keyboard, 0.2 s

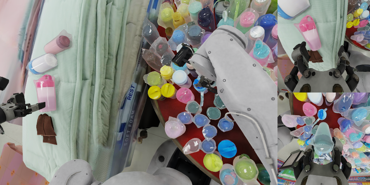R -30 633 161, -13 99 5, 66 4 75, 56. L -635 406 80, 3 89 45, 97 7 -21, 96. Camera 977, -43 88 18, 90 44 0

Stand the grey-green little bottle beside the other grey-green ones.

R> d6 f19 k2 q1 l4 x20 L> a22 f1 s6 q6 l1
